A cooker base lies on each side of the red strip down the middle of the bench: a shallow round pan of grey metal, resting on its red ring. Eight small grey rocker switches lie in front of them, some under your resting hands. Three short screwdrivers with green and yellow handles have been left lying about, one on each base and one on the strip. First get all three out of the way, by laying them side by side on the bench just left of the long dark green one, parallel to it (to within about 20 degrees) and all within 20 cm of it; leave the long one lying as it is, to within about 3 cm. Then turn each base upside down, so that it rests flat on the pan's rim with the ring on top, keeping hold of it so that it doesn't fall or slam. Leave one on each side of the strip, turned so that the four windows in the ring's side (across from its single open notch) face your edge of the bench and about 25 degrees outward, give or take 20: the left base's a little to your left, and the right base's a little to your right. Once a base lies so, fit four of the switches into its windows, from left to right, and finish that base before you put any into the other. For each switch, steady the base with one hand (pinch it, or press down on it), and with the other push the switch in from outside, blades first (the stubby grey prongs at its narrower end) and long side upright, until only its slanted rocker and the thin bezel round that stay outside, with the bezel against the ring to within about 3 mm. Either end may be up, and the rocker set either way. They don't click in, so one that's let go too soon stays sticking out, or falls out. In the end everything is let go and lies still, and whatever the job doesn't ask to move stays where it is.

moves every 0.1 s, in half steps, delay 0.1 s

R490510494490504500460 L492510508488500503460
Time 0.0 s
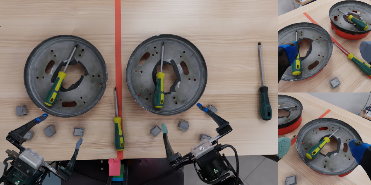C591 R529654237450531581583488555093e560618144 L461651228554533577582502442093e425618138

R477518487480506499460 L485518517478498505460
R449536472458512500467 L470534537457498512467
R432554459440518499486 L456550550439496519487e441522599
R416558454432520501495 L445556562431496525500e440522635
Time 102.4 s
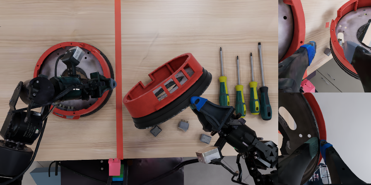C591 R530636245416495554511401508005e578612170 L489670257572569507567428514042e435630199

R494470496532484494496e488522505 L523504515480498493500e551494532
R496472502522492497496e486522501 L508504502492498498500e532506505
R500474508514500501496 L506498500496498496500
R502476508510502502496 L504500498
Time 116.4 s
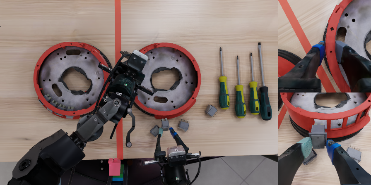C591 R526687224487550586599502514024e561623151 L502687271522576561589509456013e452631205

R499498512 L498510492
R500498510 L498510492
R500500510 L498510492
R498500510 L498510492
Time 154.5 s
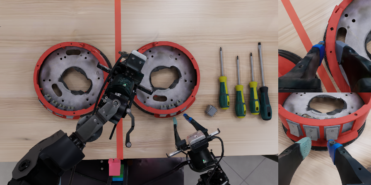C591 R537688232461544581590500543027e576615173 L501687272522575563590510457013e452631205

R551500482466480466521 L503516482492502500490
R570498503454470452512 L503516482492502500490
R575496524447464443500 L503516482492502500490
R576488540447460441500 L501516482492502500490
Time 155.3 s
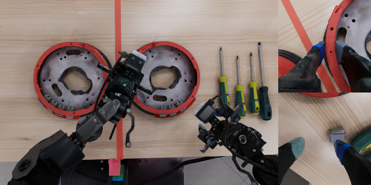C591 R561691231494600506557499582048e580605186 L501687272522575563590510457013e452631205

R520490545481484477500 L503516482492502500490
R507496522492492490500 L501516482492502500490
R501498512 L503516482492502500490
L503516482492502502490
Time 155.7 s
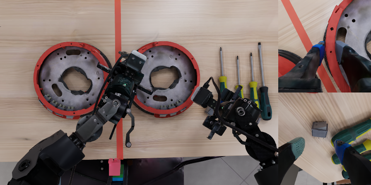C591 R563690237503600498551500586048e576610193 L501687272522575563590510457013e452631205

R506500498 L503516482492502500490
R506500498 L503516482492502500490
R506500498 L501516482492502500490
R504500498 L503516482492502500490
R504500498 L503516482492502500490
L501516482492502500490
R502510498 L503516482492502500490
R502520498 L503516482492502502490
R498536498 L501516482492502502490
R492548498 L503516482492502500490
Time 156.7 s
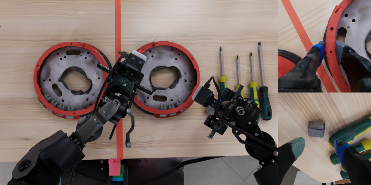C591 R565692237505600499551498586048e575611193 L501687272522575563590510457013e452631205

R492546494 L503516482492502500490
R492538494 L503516482492502500490
R492526496e489504516 L503516482492502500490
R492518496e493500516 L503516482492502500490
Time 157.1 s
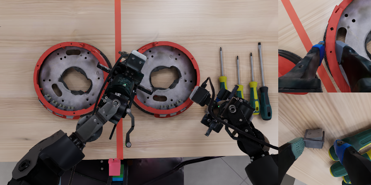C591 R564700236504600497551500586048e573614195 L501687272522575563590510457013e452631205

R496504504500500500460 L503516482492502500490
R496498510502502500460 L503516482492502500490
R494500506500502500466 L501516482492502502490
R494500504500502502471 L501516482492502500490
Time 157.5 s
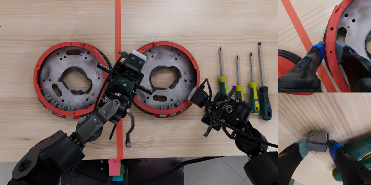C591 R564701236505600497551500586030e572614196 L501687272522575563590510457013e452631205

R496500502500500502471 L503516482492502500490
R498500502500500500471 L503516482492502500490
R498490502502502500490 L503516482492502500490
R496480500 L503516482492502500490
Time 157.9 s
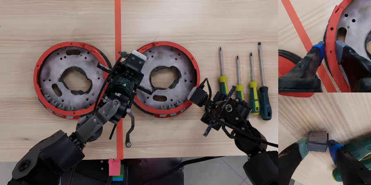C591 R563701236505600497551500586030e573613195 L501687272522575563590510457013e452631205

R500450492514508509490 L503516482492502502490
R511424484523518513490 L501516482492502500490
R520410467535528518490 L503516482492502500490
R524410457543534522490 L503516482492502500490
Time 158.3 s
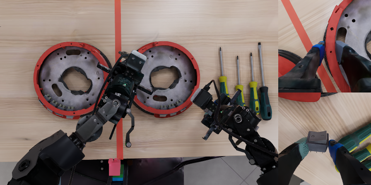C591 R561688237494599516562491578030e580604189 L501687272522575563590510457013e452631205

R529448441545536524490 L503516482492502500490
R533486433547540524490 L503516484492502500490
R528526421547542528490 L503516482492502500490
R518546419547542532490 L503516482492502500490
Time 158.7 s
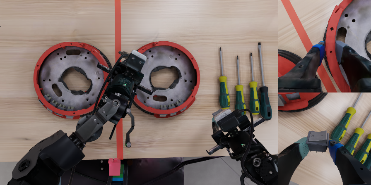C591 R564679232484579559584481550030e585593179 L501687272522575563590510457013e452631205

R516558423549544532490 L503516482492502500490
R503560426550544534490 L503516482492502500490
R499562430546542534490 L501516482492502502490
R495564434544538534490e412634418 L503516484492502500490
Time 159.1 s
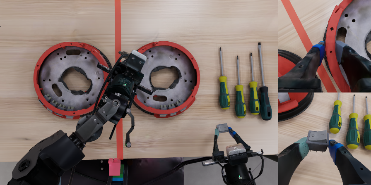C591 R568687221491547588598488517030e579608173 L501687272522575563590510457013e452631205

R494556454533528526490e411608434 L503516482492502500490
R496552460515522515490 L501516482492502500490
R493536476506510506490 L503516482492502500490
R494518496 L503516482492502500490
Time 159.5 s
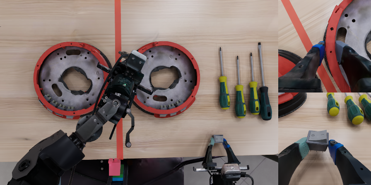C591 R568696214499532595600498502030e567624165 L501687272522575563590510457013e452631205

R496506504502502502519 L503516482492502500490
R498502504500500502519 L503516482492502500490
R498500502500500502516 L503516482492502502490
L503516482492502502490
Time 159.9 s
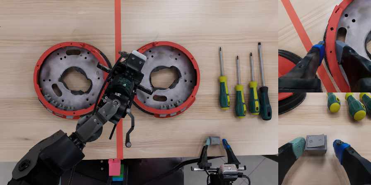C591 R568697214499531595600499501047e565626165 L501687272522575563590510457013e452631205

R500488502 L503516482492502500490
R500480500500498498500e521478483 L501516482492502500490
R504472498487488483495e549448484 L501516482492502500490
R506470492473480471495 L503516482492502500490
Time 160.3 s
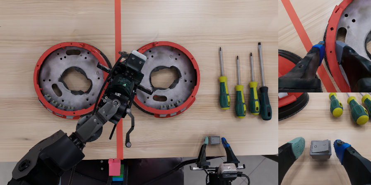C591 R566695216498534594600496503046e569621165 L501687272522575563590510457013e452631205

R504472492458466458500 L503516482492502500490
R504480494448456448500 L503516482492502502490
R504480498444452445500 L503516482492502500490
R506478502447452443500 L501516482492502500490
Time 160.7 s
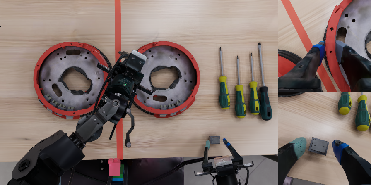C591 R566693213492567574589471535043e580606170 L501687272522575563590510457013e452631205

R505472512451452444500 L501516482492502502490
R505474516451454444500 L503516482492502500490
R503472520452454446500 L503516484494502500490
R499474520452454446500 L503516482492502500490
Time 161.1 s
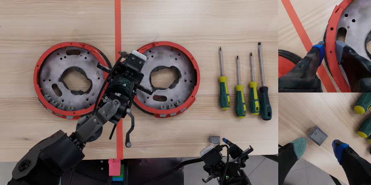C591 R566691211505592540556465575043e584596178 L501687272522575563590510457013e452631205

R497474522454454446500 L503516482492502500490
R493476528454454448500 L503516482492502502490
R483482525456456454500 L503516482492502500490
R479484525458458456500 L503516482492502500490
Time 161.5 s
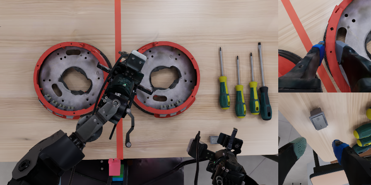C591 R569687211535593508517485597043e582601181 L501687272522575563590510457013e452631205

R479490523469470469500e465568528 L503516482492502500490
R479496517479480481500 L501516482492502500490
R488500507490490492500 L503516482492502500490
R492502506 L503516482492502502490
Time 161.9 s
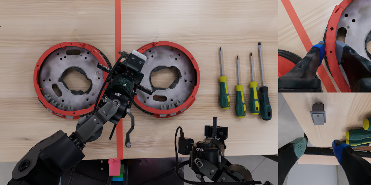C591 R566685214550587500499500600043e578611185 L501687272522575563590510457013e452631205

L503516482492502500490
L501516482492502500490
L501516482492502502490
L503516482492502500490
L503516482492502500490
L503516482492502500490
R502510498 L503516482492502500490
R504520498 L503516482492502500490
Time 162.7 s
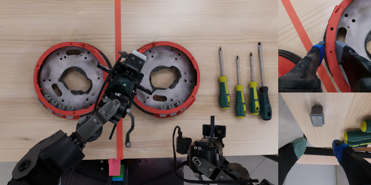C591 R566686214550586501499500600043e577612186 L501687272522575563590510457013e452631205

R504538496498496500500 L501516482492502502490
R504550492498496502500 L503516482492502500490
R505546488e492512506 L503516482492502500490
R504536490e492510506 L501516482492502502490
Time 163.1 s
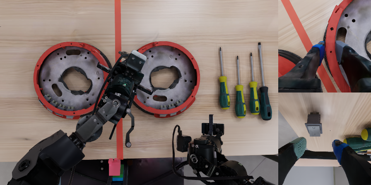C591 R567693213550587501497501600043e576614186 L501687272522575563590510457013e452631205

R502522498 L503516482492502500490
R502514504 L503516482492502500490
R500508502502500502460 L501516482492502500490
R500502500502498500460 L503516482492502500490
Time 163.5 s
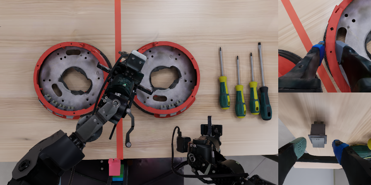C591 R568697213550587501496501600028e575616187 L501687272522575563590510457013e452631205

R498500500502500500472 L503516482492502500490
R500500498500500500477 L503516482492502500490
R500500498500500500477 L503516482492502500490
R500500498500500500477 L503516482492502502490
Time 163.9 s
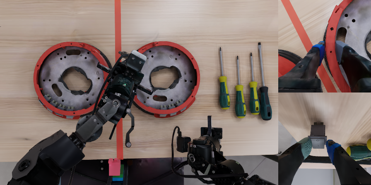C591 R568697213550587501496501600024e575615187 L501687272522575563590510457013e452631205

R498490502502502504490 L501516482492502502490
R498478504502504508490 L501516482492500500490
R493454516507512526490 L503516482492502500490
R491438530512520545490 L503516482492502500490
R492442548519528561490 L503516482492502500490
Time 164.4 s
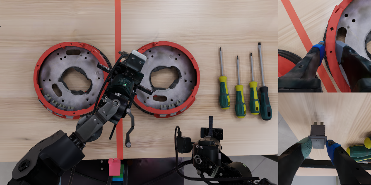C591 R563691215530595501504498600024e579608185 L501687272522575563590510457013e452631205

R495454556523534569490 L503516482492502500490
R497466554523536573490 L501516482492502502490
R502476550521538573490 L503516482492502500490
R498490546519538573490 L503516482492502500490
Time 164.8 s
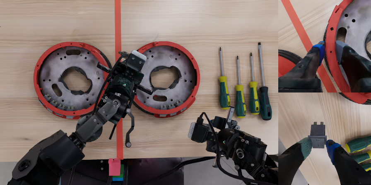C591 R556684226476596516530492595024e584598182 L501687272522575563590510457013e452631205

R494498546519536575490 L503516482492502500490
R488518539513530565490 L503516482492502500490
R476534537509526555490 L503516482492502502490
R471530529505514532490 L503516482492502500490
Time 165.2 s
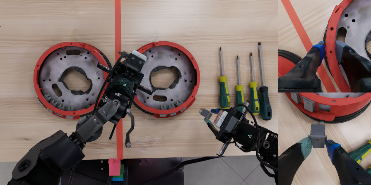C591 R555685235442573535552500585024e582602183 L501687272522575563590510457013e452631205

R475518521501506514490 L503516482492502500490
R483502515504502506490 L503516482492502500490
R496500508 L503516482492502500490
R500498504 L503516482492502500490
